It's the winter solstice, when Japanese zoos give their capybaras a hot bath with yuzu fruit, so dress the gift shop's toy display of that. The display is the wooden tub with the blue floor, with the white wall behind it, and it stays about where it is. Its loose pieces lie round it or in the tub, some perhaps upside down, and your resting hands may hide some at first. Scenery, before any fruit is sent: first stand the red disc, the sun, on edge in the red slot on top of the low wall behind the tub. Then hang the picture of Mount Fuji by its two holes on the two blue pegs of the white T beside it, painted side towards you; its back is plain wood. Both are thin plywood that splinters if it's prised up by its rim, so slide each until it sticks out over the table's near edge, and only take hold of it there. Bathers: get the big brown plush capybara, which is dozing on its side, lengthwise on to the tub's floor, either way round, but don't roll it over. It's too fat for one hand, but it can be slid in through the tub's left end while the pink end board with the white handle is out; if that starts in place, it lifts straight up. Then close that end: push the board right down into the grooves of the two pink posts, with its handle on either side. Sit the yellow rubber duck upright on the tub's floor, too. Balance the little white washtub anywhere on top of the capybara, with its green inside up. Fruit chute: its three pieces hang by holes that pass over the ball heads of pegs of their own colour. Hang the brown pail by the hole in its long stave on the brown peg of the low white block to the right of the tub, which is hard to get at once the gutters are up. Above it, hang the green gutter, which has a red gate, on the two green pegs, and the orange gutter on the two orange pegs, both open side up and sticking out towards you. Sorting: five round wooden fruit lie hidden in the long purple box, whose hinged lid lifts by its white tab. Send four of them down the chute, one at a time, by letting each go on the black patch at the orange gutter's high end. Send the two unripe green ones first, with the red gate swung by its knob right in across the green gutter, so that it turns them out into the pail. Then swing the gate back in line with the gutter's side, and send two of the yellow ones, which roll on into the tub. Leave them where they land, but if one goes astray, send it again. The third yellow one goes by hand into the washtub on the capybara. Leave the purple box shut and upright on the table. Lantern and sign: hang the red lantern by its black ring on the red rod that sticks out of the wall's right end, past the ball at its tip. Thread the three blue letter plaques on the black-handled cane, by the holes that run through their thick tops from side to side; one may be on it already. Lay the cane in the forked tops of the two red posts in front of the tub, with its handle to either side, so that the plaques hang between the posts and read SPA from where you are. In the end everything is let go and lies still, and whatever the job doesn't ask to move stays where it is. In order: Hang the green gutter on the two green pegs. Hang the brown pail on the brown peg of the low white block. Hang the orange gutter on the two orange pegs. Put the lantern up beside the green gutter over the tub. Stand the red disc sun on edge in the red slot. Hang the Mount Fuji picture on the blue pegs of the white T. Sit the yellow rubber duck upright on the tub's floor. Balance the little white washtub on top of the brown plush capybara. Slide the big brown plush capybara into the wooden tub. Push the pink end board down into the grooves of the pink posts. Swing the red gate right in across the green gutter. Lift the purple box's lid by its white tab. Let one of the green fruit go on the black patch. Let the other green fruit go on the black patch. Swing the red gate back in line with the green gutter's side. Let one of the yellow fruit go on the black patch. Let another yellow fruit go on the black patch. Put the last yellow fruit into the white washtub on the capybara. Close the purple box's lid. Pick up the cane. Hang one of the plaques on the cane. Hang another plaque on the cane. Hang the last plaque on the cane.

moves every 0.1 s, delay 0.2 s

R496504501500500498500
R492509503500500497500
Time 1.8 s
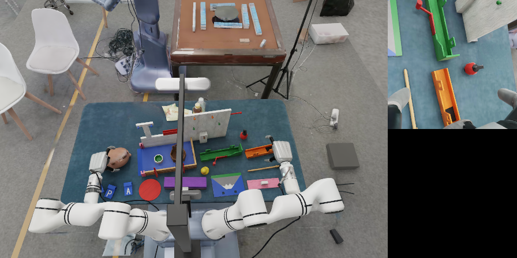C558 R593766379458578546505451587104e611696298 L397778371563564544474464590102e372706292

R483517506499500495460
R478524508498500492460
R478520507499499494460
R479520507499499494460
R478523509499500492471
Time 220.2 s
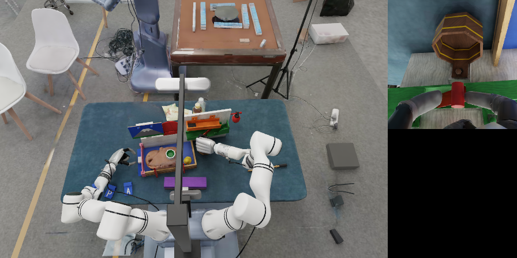C558 R516787402510575565401510504026e570695349 L412809386591538516482503598046e382729303

R503499502
hold
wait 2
R500500501 L502498498501500502500
R498500501 L505496497503501504500
R496494495 L511490493506503506500
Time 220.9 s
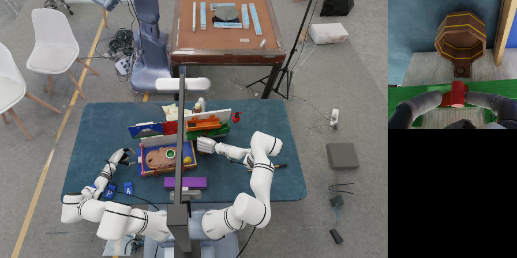C558 R517787403510575565401510504026e570694348 L412809386590540516482502598047e381728301

R494488489 L515487490509505510500
R498482484498502501500 L519483488510506511500
R504479482497504503500 L520482488510506511500
R516483484494507506500 L520481488510506511500
R525488488491510508500 L520482487510506512500
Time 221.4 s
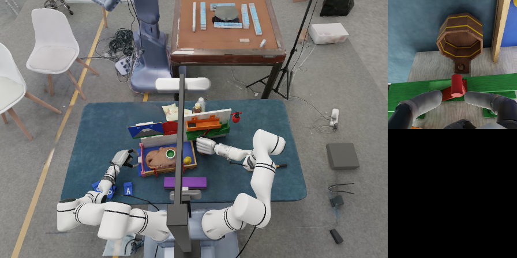C558 R517781397511576563401509507026e573689347 L420804381582556514493485599047e379727294

R533492491490513508500 L520482487511507512500
R533492492490513509500 L520482487511507512500
R534493492489513510500 L519483487511506512500
R534492492490513509500 L520483487510506512500
R534492492490513509500 L521483487510507512500
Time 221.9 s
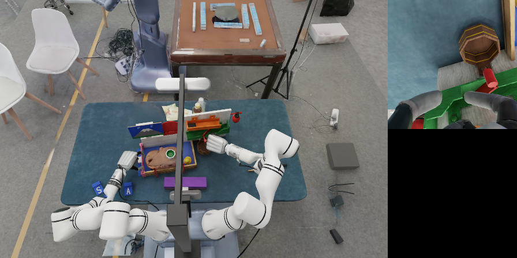C558 R533776393510589545404496528026e581682341 L430796374568572517512467594047e378726286

R533492491489513509500 L522483487510507512500
R531493493491511508500 L520484486510507513500
R527494494492510507500 L521484485510507512500
R515497497496505503500 L521486485510507512500
R504498500 L521487485510507512500
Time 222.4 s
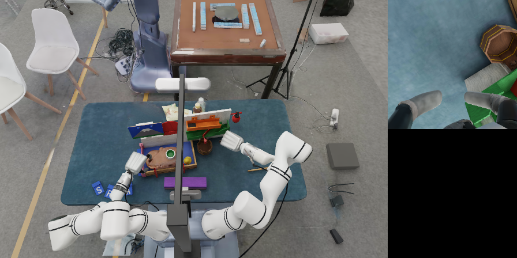C558 R549773389503597526414489550026e586677335 L440787368550583524533456583047e378726279

R498499499 L522491485509507512500
L522494485509507513500
L521498485510507513500
L522501485510507512500
L521506486510507512500
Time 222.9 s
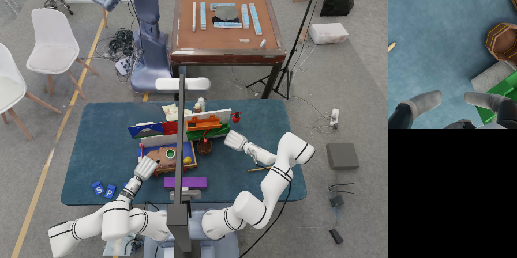C558 R550773389503597525415489551026e587676334 L451783360530588537557453567047e381729274

L521510486509507513500
L520513485509507513500
L521516485509507513500
L520517485510507513500
L521517485510507513500
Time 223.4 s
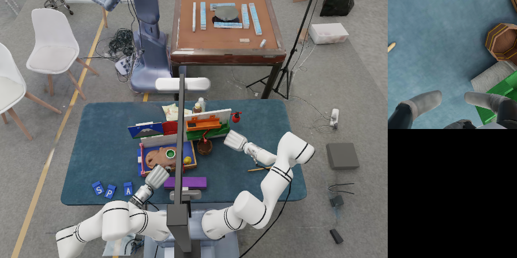C558 R550773388503597526415489551026e587676334 L460788354515586549574458552047e385735272

L520517485510507513500
L521517486510507513500
L521517486510507513500
L521517485509507513500
L521518485509507514500
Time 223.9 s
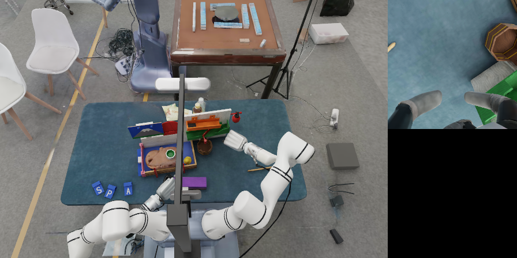C558 R550773388503597526415489551026e587676334 L471796347500576565590471533047e392743271

L521518485509507514500
L521518485510507513500
L513511490505504507500
L505504496
hold
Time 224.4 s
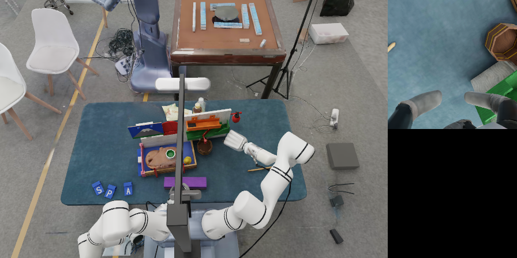C558 R550773388503597526415489551026e587676334 L479803341493566575597486521047e398748269

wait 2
L502502499502501501500
L504503499504502503500
L509506498507506506500
L513507497510509508500
L514510497512510509500
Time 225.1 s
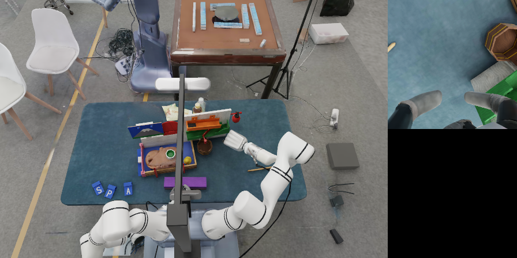C558 R550773389503597526415489551026e587676334 L480804341493561579598489518047e400749271

L514511498512509508500
L511512500508506506500e508509522
L507511503505504504500e506507521
L505510502502503502500
L503507501
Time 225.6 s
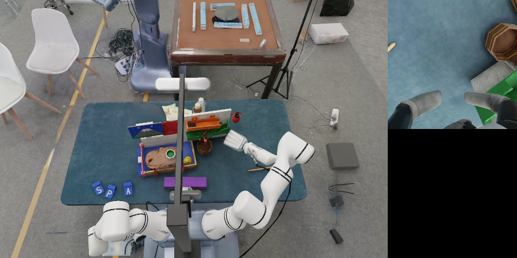C558 R550773389503597526415489551026e587676334 L486810341496547588600500504047e403753278

L502505502
L502505503
L501506504
L501506504
L501505503501501500500
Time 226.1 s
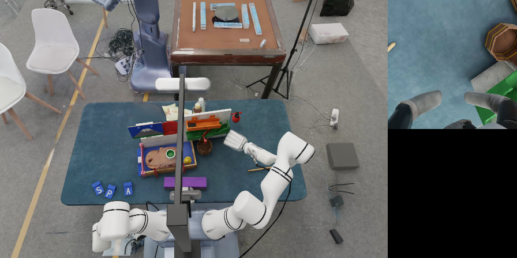C558 R550773389503597526415489551026e587676334 L487814342496546589600501503047e406755281

L501502502501501500460e502502508
L500500501501501500460
L500500500500501500472
L500500500500500500472
L500500500500500500472
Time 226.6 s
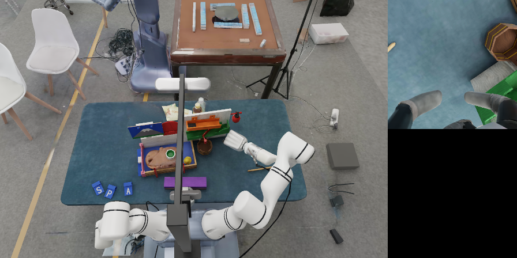C558 R550773389503597526415489551026e587676334 L487815343497545589600502503034e407755283

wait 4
L500498500498500500490
L500497501495500500490
L500494504489500500490
L500491506484500500490
L500489507482501501490
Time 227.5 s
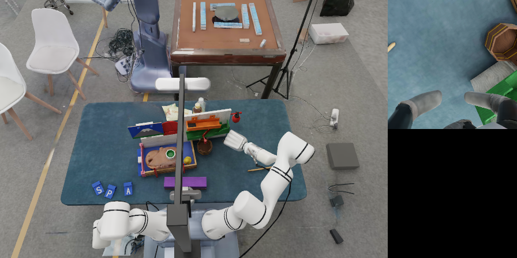C558 R550773389503597526414489551026e587676334 L487813343497555583600502503034e402752285

L500489508481501501490
L500489509481500501490
L500490510481500501490
L499491510481501501490
L499491511482501501490
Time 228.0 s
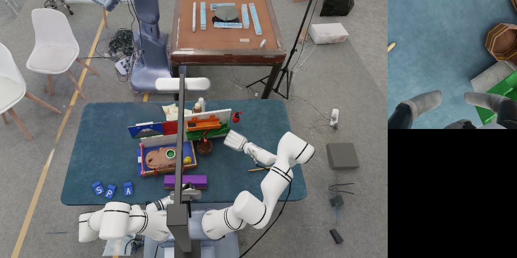C558 R550773389503597526414489551026e587676334 L487809347497578562600502502034e392745291

L499492512482501501490
L499493513482500501490
L500493514482500501490
L499494514482501501490
L499495515482501501490
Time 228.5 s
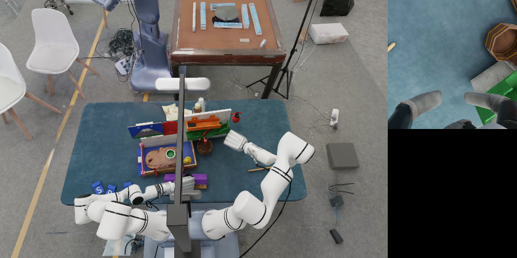C558 R550773389503597526414489551026e587676334 L487805352497595531600502501034e391733310

L499496516483501501490
L499497517484502502490
L499498517485503502490
L498499517486503502490
L498500517486503501490
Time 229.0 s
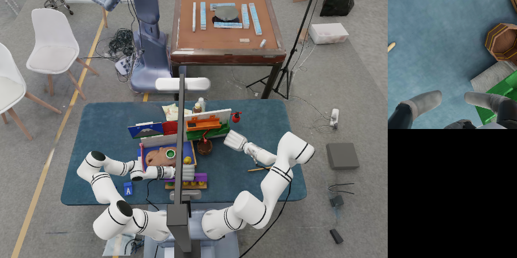C558 R550773389503597526414489551026e587676334 L488804358498600490600502501034e406708340

L498501513493503501490
L499502511495503501490
L499502507490500501490
L500503508490501501490
L499503506494502501490
